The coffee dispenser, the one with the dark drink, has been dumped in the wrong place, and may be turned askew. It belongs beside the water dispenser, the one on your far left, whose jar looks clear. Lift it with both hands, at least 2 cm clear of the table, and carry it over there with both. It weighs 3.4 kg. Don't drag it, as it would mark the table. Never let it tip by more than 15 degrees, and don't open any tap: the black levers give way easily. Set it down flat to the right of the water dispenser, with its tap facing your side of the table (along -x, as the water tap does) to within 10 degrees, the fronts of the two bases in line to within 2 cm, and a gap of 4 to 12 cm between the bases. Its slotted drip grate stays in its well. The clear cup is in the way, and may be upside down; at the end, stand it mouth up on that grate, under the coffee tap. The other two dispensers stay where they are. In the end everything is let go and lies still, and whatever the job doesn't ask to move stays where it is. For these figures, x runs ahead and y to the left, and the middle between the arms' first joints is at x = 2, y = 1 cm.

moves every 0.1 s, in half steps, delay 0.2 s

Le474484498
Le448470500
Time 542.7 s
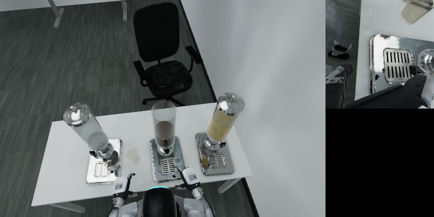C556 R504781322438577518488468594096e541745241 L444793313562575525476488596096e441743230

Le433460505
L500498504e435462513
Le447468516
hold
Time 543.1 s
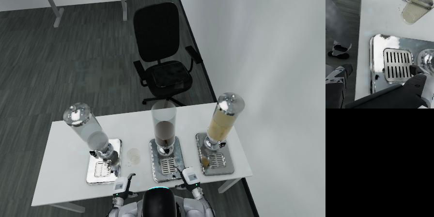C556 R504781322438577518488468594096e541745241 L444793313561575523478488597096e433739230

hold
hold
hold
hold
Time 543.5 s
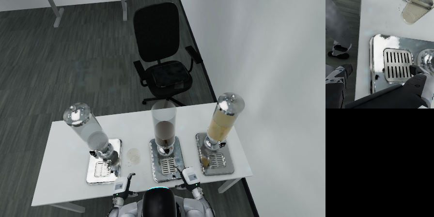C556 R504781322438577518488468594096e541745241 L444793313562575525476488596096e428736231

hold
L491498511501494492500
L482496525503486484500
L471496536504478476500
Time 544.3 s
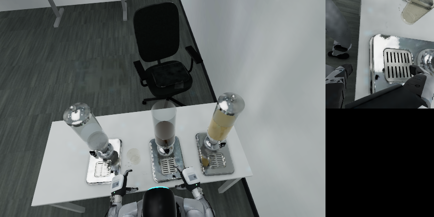C556 R504781322438577518488468594096e541745241 L440792320568564536461489592096e428740235

L457492563504472470500
L459496565504474474500
L463496559504478478500
L466498550501482484500
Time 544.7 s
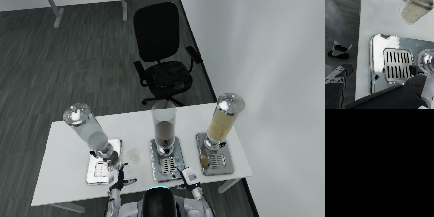C556 R504781322438577518488468594096e541745241 L434790331572548550446495584096e428747240

L476500530501490492500
L478498526500492494500
L482496529502492494500
L482494531502492494500
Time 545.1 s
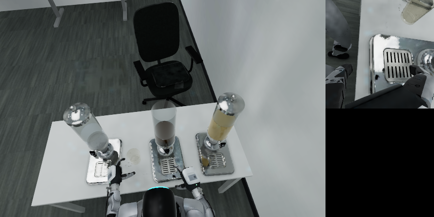C556 R504781322438577518488468594096e541745241 L431790339572540557438500578096e428751246

L484496525500494496500
L484496523
L486494521502496498500
L487494519
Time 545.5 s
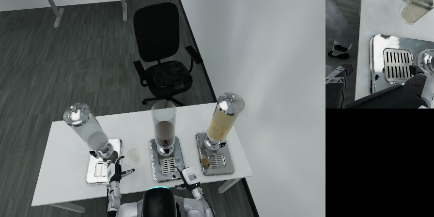C556 R504781322438577518488468594096e541745241 L429790343571537560435502576096e429753249

L487492519502496498500
L487490519
L489492515
L491492511
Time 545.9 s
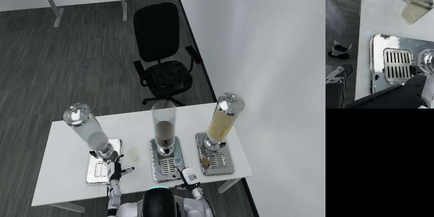C556 R504781322438577518488468594096e541745241 L428790346571536561434504575096e429754251

L491492507
L493492508
L493490508
L493490508
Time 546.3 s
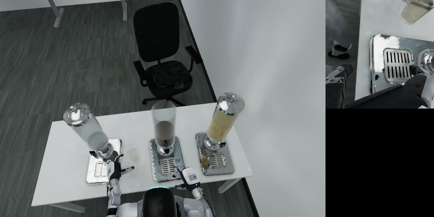C556 R504781322438577518488468594096e541745241 L428790346570536561433504574096e428754252

L496492506
L496496504
L498498502
L498498502
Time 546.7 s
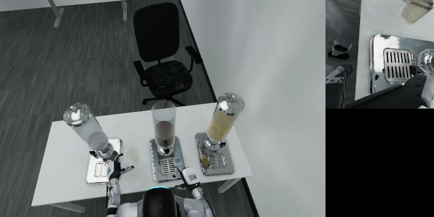C556 R504781322438577518488468594096e541745241 L427789347570535562433503574096e428755252

hold
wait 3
L513504509
L525508518
L532518522
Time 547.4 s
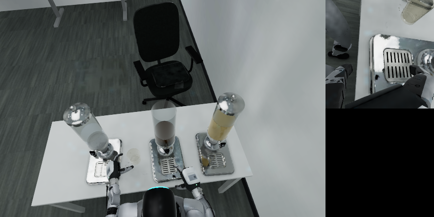C556 R504781322438577518488468594096e541745241 L427789347570535562433503574096e428755253

L534524523
L533526520
L533526520
L527524514
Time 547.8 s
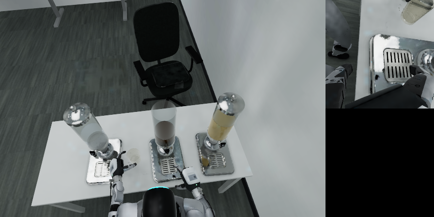C556 R504781322438577518488468594096e541745241 L432790352570534563433502574096e430757257

L523520512
L516514505498500500462
L512508501500500500462
L508506499500500502482
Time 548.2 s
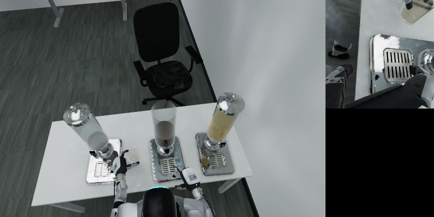C556 R504781322438577518488468594096e541745241 L435793355570534563433503574089e432759260

L508506499498502502482
L508506499498502502482
L508506499
L508506499
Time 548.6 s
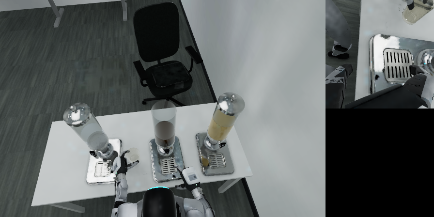C556 R504781322438577518488468594096e541745241 L435793355570534563432502574082e432759260

L506490496
L506474496
L506448498
L502424504
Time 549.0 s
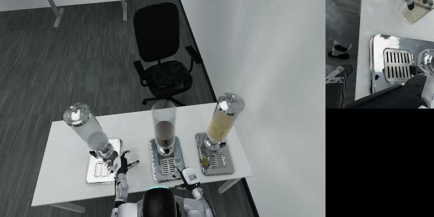C556 R504781322438577518488468594096e541745241 L436793355570536562432503574082e432759260

L498426506506500498490
L498442504
L498466504
L498478504
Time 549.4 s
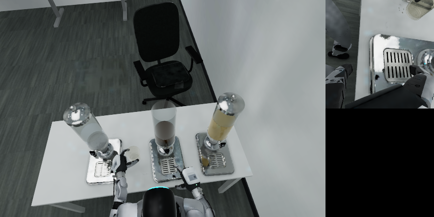C556 R504781322438577518488468594096e541745241 L436784355570536561433504574082e431758259

L496484504
L498484504
L498484504
L498486504
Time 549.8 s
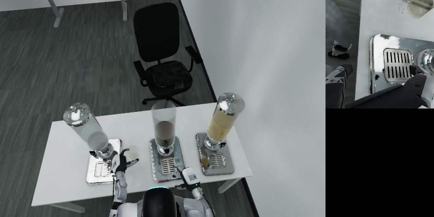C556 R504781322438577518488468594096e541745241 L436783354570536561433505574082e430758259

L498488504
L500492502
L500494502
L500496502
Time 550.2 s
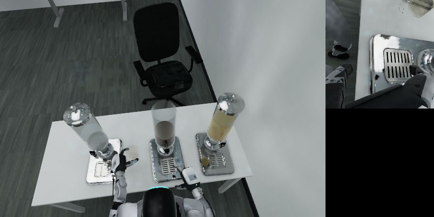C556 R504781322438577518488468594096e541745241 L436781355570535562433504574082e430758259

hold
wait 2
L479498482500496500490
L460498465500492500490
L445496454500490500490
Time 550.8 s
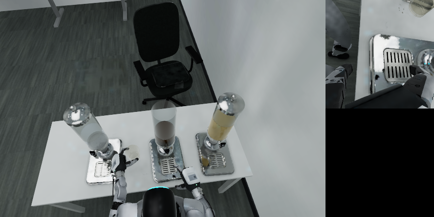C556 R504781322438577518488468594096e541745241 L436781355570535562433503574082e430757258

L441492454502490498490
L439490451502492498490
L458490469502494498490
L456492467502494500490
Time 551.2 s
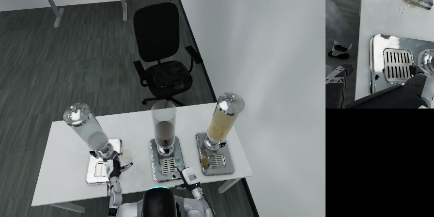C556 R504781322438577518488468594096e541745241 L426781346566535566428504570082e430754250

L447498458500492498490
L434500445500490498490
L453498464500492500490
L453496464500492500490
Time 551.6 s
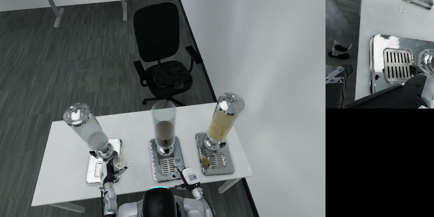C556 R504781322438577518488468594096e541745241 L418780339564534569426504567082e430751244

L445498456500490498490
L434502445498488498490
L453500462498492500490
L458504469500492500490
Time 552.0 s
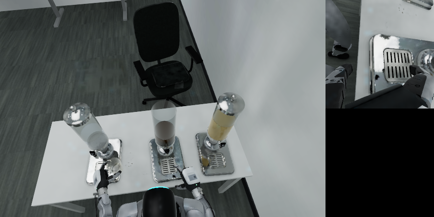C556 R504781322438577518488468594096e541745241 L410779332560534572423503563082e430748240

L460510469500492498490
L458516465498492498490
L466514469496494498490
L478518478498494498490
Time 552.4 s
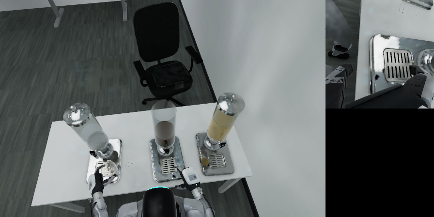C556 R504781322438577518488468594096e541745241 L404780328558534574421502561082e430747238

L483520485
L487524489
L491526489
L493522489
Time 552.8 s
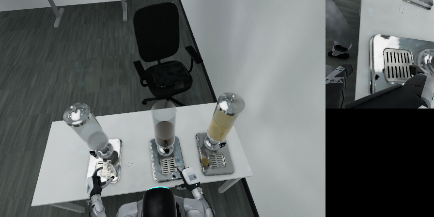C556 R504781322438577518488468594096e541745241 L401782326557533575420503559082e430747238

L493522489
L493522491
L495524492
L495518490
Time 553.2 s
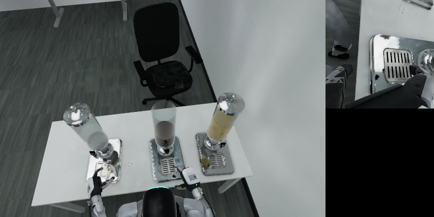C556 R504781322438577518488468594096e541745241 L401784325557533575420503560082e431748239

L495512490
L493508489496498498520
L493508489496498498520
L493508489496498498512
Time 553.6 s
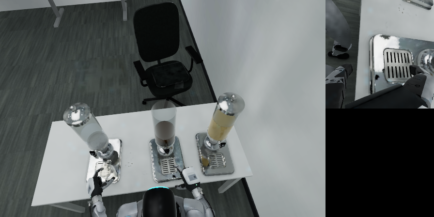C556 R504781322438577518488468594096e541745241 L401786325557533575420503560082e431748240

L493508491
L495508492
L494506494
L496504496
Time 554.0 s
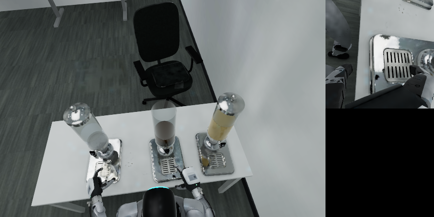C556 R504781322438577518488468594096e541745241 L401786325557533575420503560089e431748240

hold
hold
hold
hold
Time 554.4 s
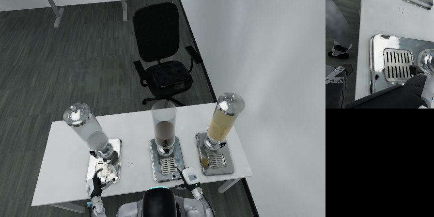C556 R504781322438577518488468594096e542745241 L401787324557534575419504559089e431748239

Re526486506
Re551472516
Re564464525
R498496504e562464533
Re563460543
R502504498e564458553
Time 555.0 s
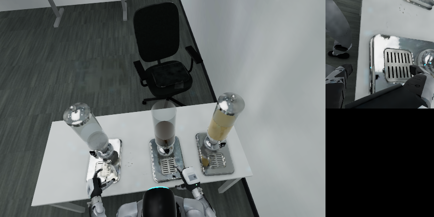C556 R504781322438577518487468594096e549741244 L400787324557534575419504559089e431748239

R504504498e562456561
R506506496e557456568
R508508497e551456576
R510510495498502494500e544458581
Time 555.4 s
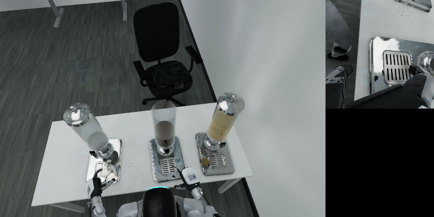C556 R503781322437575518488468594096e558736251 L400787324557534575419504559089e431748239

R514512495496502494500
R517512493497502492500
R514506497501500492500
R510502501502498494500
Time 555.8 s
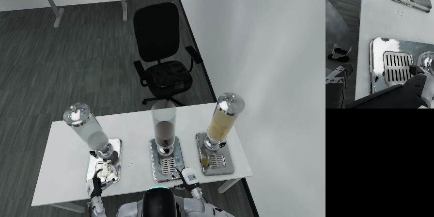C556 R503781321436575517489469594096e564731261 L400787324557534575419504559089e431748239

R506500502
R504500502
hold
hold
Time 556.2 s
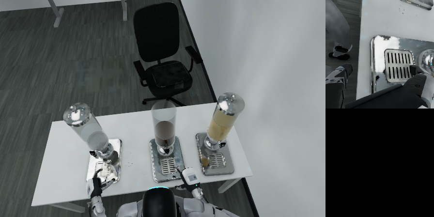C556 R504781321438576518488469594096e565730262 L400787324557534575419504559089e431748239

hold
R499502510 L487486483
R499504518498502502500 L474470466
R497510534492504503500 L480442474502504500496
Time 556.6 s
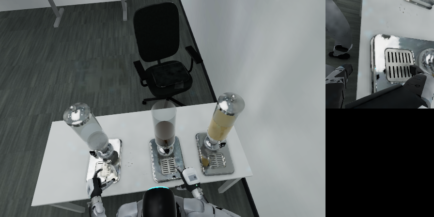C556 R504781321438577518488468594096e565730263 L400787324557534575419504559090e430747239

R497514544487504507500 L493420491506508500500
R499512534492504505500 L500438502506508500500
R502510532494504506494 L516446523506508500492
R501506540496504506494 L529452536502510498493
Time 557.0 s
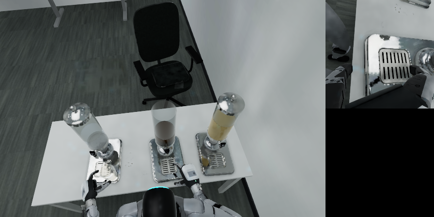C556 R503783327436575516490472595096e564733266 L398778320559534573421504562090e429742236

R498506548494504506500 L539446545500512498500
R501504536496504504500 L526460532502508498500
R503502538496506504500 L534472533502508498493
R505502544496506504500 L543476539502510500493
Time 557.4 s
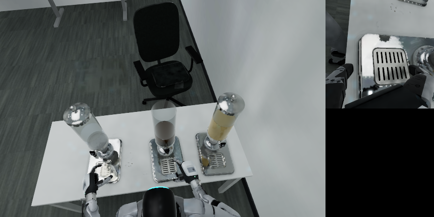C556 R502785332434574513493476597093e563737268 L403769326564533569426503567084e426740236

R502500554496506506500 L557474548500514500500
R507500541498506504500 L542484533500510498500
R505498540498506504495 L544498531500508498500
R504496548498506506495 L551508536502508500500
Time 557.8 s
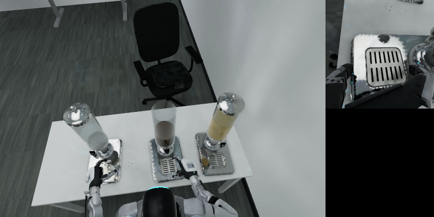C556 R502787338432572511496481598093e562740272 L411765332569533564431503572078e423740238

R504496558498506506500 L567512543500512500500
R507496545498504504500 L548512528500508502500
R507496545498506506500 L548516528500508502500
R504494550498506506500 L556518532500508502500
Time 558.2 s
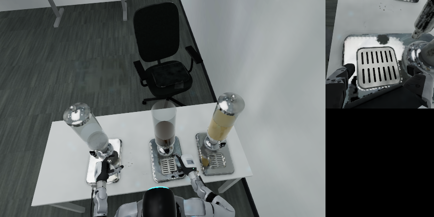C556 R501788344430571510498485599088e560743275 L420765339574531560436504576078e421742243

R504494558497508508500 L567522539500510502500
R507492545500506506500 L550520526500508502500
R505494544498506506495 L550520526500508502500
R504492552498506506495 L558520532500510502500
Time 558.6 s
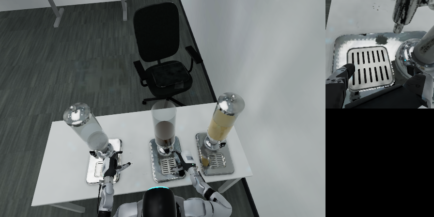C556 R501790350428569508500489599088e558746279 L430768345577531556440504580078e420745248

R502492560497506508500 L567524541500510502500
R507492545500506506500 L550522526500508502500
R505492542498506506500 L550524526500508502500
R503490546497506508500 L558520532502510502500
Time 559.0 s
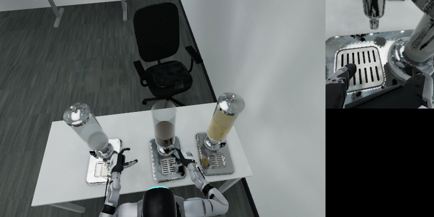C556 R500791356427567507503492600083e555748284 L440771350580530552445504583078e421749255

R500490556497506508500 L571520541502512502500
R505490542500506506500 L552518528500508504500
R505490538500504506495 L554520528500508504500
R501488540499504508495 L562518535502510504500
